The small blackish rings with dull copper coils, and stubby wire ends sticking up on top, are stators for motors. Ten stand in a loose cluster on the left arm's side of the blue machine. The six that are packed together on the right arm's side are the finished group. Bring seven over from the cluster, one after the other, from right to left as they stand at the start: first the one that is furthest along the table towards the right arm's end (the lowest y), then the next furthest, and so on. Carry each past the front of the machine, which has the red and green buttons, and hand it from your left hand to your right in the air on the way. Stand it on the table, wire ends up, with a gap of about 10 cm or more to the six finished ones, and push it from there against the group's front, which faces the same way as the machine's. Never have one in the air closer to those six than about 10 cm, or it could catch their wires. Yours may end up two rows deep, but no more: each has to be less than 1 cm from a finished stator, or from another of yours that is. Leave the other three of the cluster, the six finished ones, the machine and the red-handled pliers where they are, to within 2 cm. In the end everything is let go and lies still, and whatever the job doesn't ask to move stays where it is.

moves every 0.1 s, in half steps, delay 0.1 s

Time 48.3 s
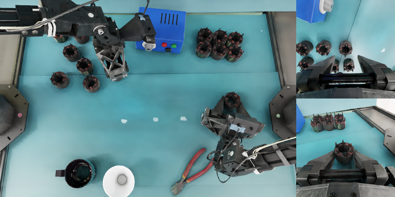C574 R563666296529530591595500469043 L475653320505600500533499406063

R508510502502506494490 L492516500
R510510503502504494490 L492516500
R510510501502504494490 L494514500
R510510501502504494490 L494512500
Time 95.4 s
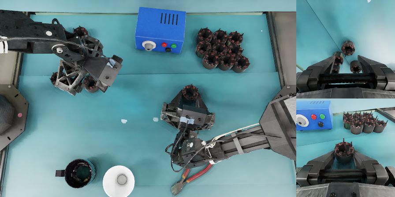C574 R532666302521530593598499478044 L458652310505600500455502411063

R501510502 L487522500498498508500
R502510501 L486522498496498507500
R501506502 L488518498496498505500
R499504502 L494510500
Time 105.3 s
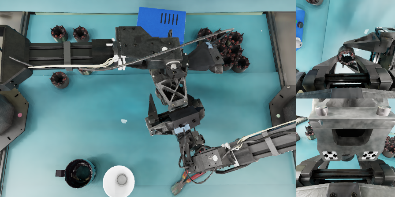C574 R510648297468524592594497534063 L511646299503600500533499406046

R503496505499502502460
R501498502499500502471
R499498502499500502476
R499498502499500502476
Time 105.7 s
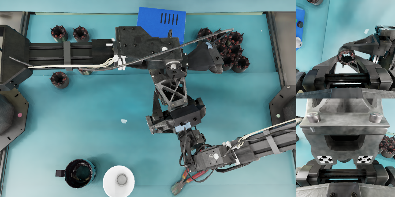C574 R510648298468524592594497533045 L511647299503600500533499406046

R499498502499500502476
L502500501500500500514
L500500500500500500512
L500500500500502500509
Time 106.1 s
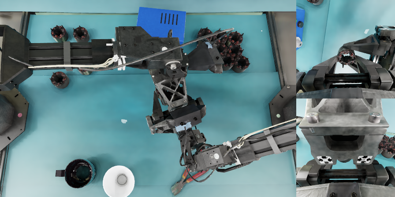C574 R510648298468524592594498534045 L511647299503600500534499406052

hold
hold
hold
R501510498 L500490500
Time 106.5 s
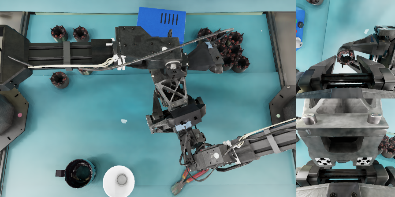C574 R510648299468524592594498533045 L511646299503600500533499406057

R499518498 L499476502
R501528498 L501458504
R501540496 L500446506
R517536493 L487452517
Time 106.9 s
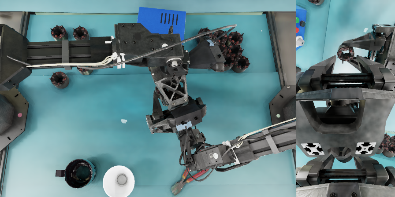C574 R510649299468524592594500533045 L510642299502600500533499405057

R529528486 L470464529
R548524481501502496490 L447482538
R563522479501506496490 L432494546499500502500
R558516482501508496490 L437502543
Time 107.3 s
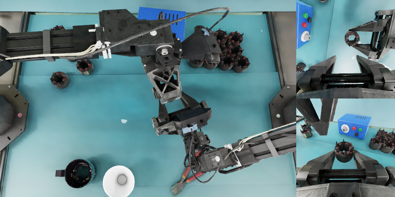C574 R516653297469524592595500532045 L505636302503600500531499405057

R557510490499512496490 L434508538499504502507
R561508493499516498490 L427514534499506502507
R558506495498518499490 L429516533500506500500
R563508498499518498490 L427518534499506502500
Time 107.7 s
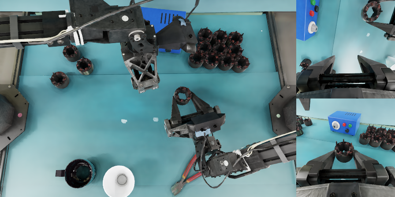C574 R525655296477525594597499524045 L493636308504600500527499404063

R565508499499520498490 L423520533499508502500
R561510500499518498490 L425520534499506502500
R563508500499518498490 L425520534499506502500
R566508501501518498490 L422524535499506504500
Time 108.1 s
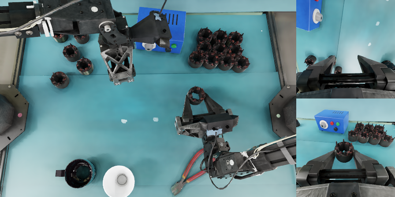C574 R536656297489526596599500512045 L479637313505600500520499402063

R563508500501518496490 L427522532499506504500
R563510500499518496490 L426524532497506503500
R566510501499520496490 L421526532497506503500
R564510503499518496490 L426524532499504504500
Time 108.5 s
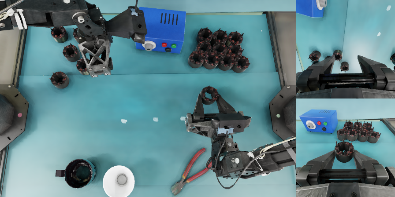C574 R545657297498527596600500502045 L468638318505600500515500401063

R562516502499518496490 L426532530498504506500
R563520500499518498490 L427540528498506506500
R561522500499518496490 L431542527496506505500
R542518500500510494490 L452534519496502505500
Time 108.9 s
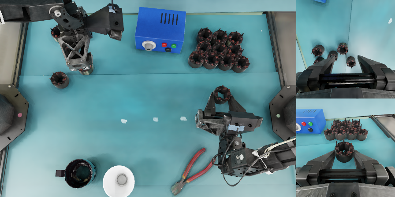C574 R555659298510529595599501489045 L455642324505600501509500400063

R532524499502510494490 L472540510496502505500
R527530500502512494490 L480550504496504505500
R527534500500512494490 L482554505496504505500
R525532501500510494490 L482552503496502505500
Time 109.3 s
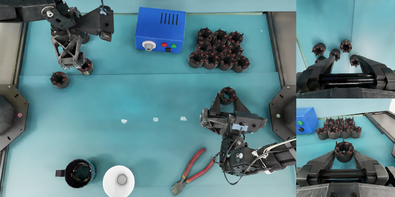C574 R559661298515529594599501485045 L452645325505600501506501400063

R520528502502510494490 L482550503496500507500
R516522501502508494490 L485542502496500507500
R512518502502508494490 L489538501494500506500
R510518501501508496490 L489540501493500508500
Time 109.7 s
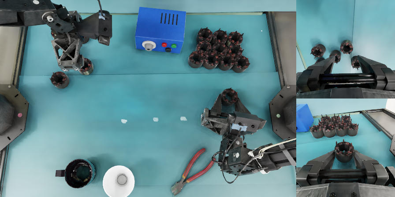C574 R561664298518529594598500481045 L451649326506600502504502400063

R510518501499510496490 L489542501495500509500
R510518501499510496490 L489542501496500507500
R508518500502508494490 L490540499496500507500
R509514499502506494490 L489534497493500508500
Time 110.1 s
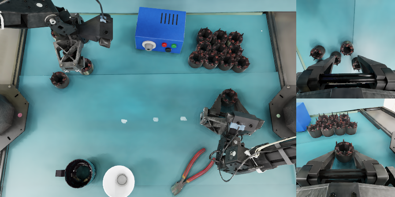C574 R561666298522530593597500477045 L451652326506600502503502400063

R506512500501504496490 L490528499494500506500
R508510500 L488526498494498506500
R508508500 L488526498496498507500
R508508500 L490524499495498509500
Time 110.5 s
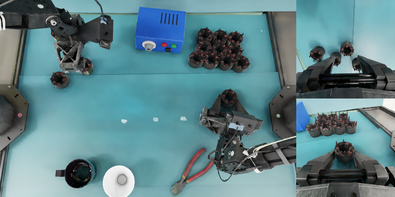C574 R561666298523530593597500476045 L451652326506600501502501400063

R506506500 L490524497493498508500
R504504501 L492518498496498505500
L494510500
L496506501
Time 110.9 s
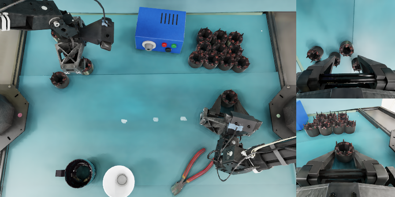C574 R562667298524529593597499475045 L450655326503600500502500400063

L498504501
hold
hold
hold
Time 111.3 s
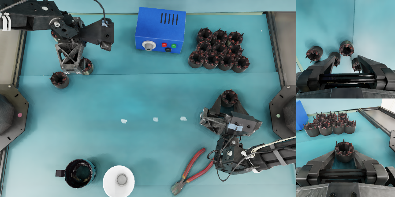C574 R562667298524529593597499475045 L449655326503600499502499400063

hold
R500502500501500498516 L500518500
R500500500500500500516 L501534498
R500500500500500500513 L498546499
L500548500
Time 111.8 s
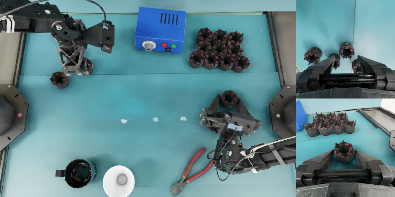C574 R562667298524529593597498475059 L449659326503600499502499400063

R494496479493500502500 L501538498
R488494459487500502500 L501528498
R484492449482498505500 L500514500
R485490447481496507500 L500506500
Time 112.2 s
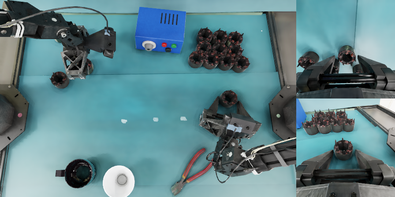C574 R562667295526533591596497473060 L449665326503600499502499400063

R488494465488496507468
R491496481493498504468
R492496491495498503481
R492496491
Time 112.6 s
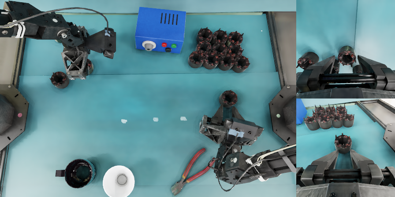C574 R561667290525538589596498474030 L449666326503600499502499400063

R494496494
R494496494
R494498494
R499500502 L501500498500500500495
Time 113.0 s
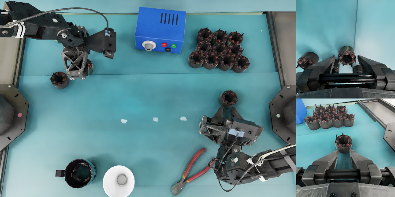C574 R560666290524540589597498474029 L449666326503600499502499400063

R507500511 L501500498500500500495
R515498519 L501500498500500500491
R520498525 L500500500500500500493
R521498540 L500500500500500500464
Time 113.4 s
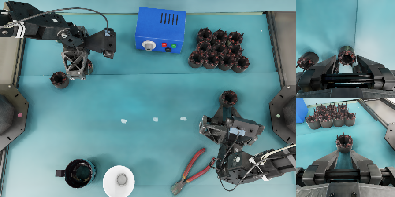C574 R560667290523541588597498476029 L449666326503600499503499400055

R522500553 L500500500500500500467
R524500564 L500500500500500500475
R527500569 L500500500500500500475
R527500569 L500492500500500500475
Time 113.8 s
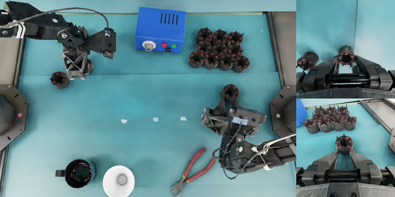C574 R563666299522541588597499477029 L449666326503600499503499400046

R527500569 L500484500
R528500567 L502468501
R528500565 L504454501
R526500552 L509436505
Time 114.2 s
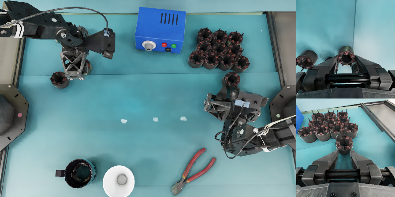C574 R565666308522541588597499476029 L448664325501600498503498400046

R522500538 L510428507
R518500522 L518418503
R517500513 L526412497
R512496502 L552430487
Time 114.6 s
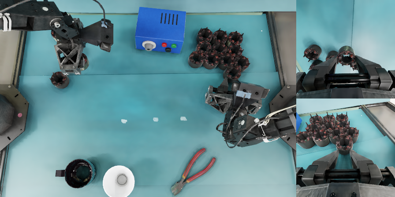C574 R566666312522542588597499476029 L449654325501600498503498400046

R508492488 L572450476504498495490
R505488476 L583468469
R491484462505498497500 L585482467501498498490
R477480451504492499500 L587488468501496498490
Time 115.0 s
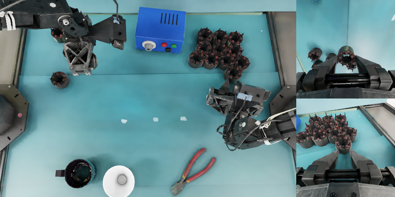C574 R566665310523541588597499475029 L459647321502600499506499400046

R469478445504490499500 L587490468501494496490
R480484463502494499500 L559490478
R472482468504490499536 L561490479501496496490
R460480467506486500536 L570490475501492498490
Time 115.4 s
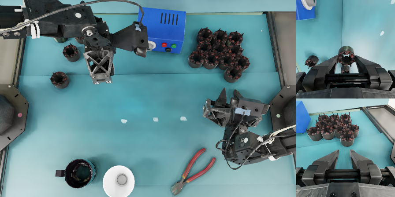C574 R561662302519539590598499480035 L471647316501600499510499401046

R446476457508480500522 L583490467501494496490
R463484470506486500505 L562488475
R460484473507486498500 L562488475501498496490
R452484473507484498500 L570486475501492496490
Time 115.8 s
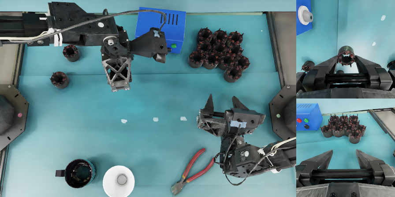C574 R553658295509537593599500490063 L482648311501600499515499401046

R439480467509480499500 L585486467501492496490
R458488475507484498500 L563484473
R454488478509484499500 L560484474502498494490
R443486474509480499500 L566482476502494494490
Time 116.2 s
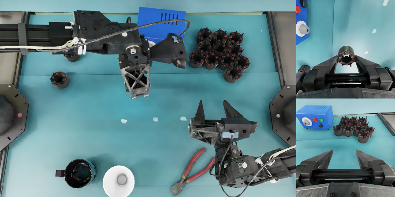C574 R545655291501534594600500499063 L491648307500600499519499402046

R434482469509478499500 L571484473502494494490
R429482472509478499500 L565482472501494496490
R423482479510478501500 L560480474502494494490
R425484486510480501500 L554482479500494494490
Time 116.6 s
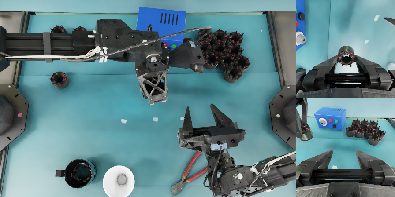C574 R534651286489531595599500511063 L501649303500600499524499403046

R450492491506486500500 L538478486500496494490
R457494497506488500500 L529478488500496494490
R458496502506486500500 L526478491502496494490
R456496506504486499500 L526478489502496494490
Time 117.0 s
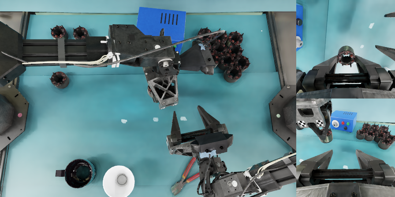C574 R525649284480527594598500521063 L506649301501600499528499404046

R460498507504488499500 L524476491502496494490
R467500505504492499500 L522476490502498494490
R476500503504494501500 L519476493500498494490
R480500504504494501500 L514476496500498494490
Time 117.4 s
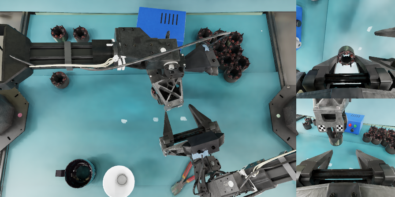C574 R520648284473526593596499528063 L509649299500600499531499405046

R480500504504494501500 L514478496500498494490
R477500506502494501500 L514476496502498494490
R477500506502494499500 L512476495502498494490
R479502506502494499500 L512474495502500494490
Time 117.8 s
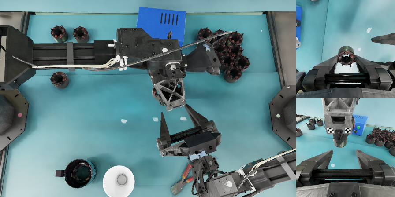C574 R517648284470525592595499531063 L509650299500600499533499406046

R486502506 L512476495502502494490
R492504506 L509480499
R494504506 L504486499
R494504506 L502488499
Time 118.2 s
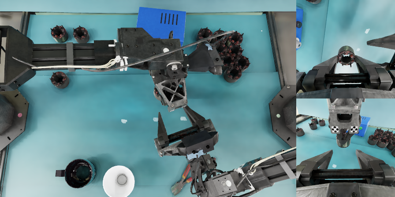C574 R515648284468524592594499533063 L510648299501600500533499406046

R494504505 L502490501
R497502503 L502488499
L501490498
L501490502
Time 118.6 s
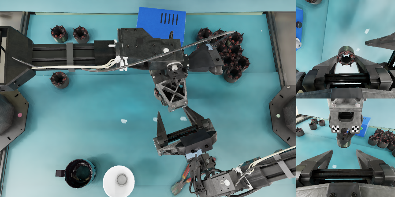C574 R515648285468524592594498533063 L511648299502600500533499405046

L500494500
hold
hold
hold
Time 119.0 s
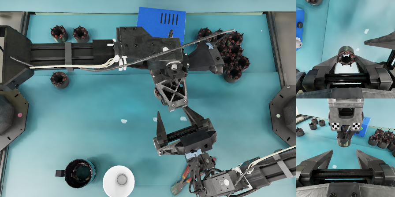C574 R515648285468524592594498533063 L511647299503600500533499405046

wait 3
R492498520
R483496543
R479496563
R482496568
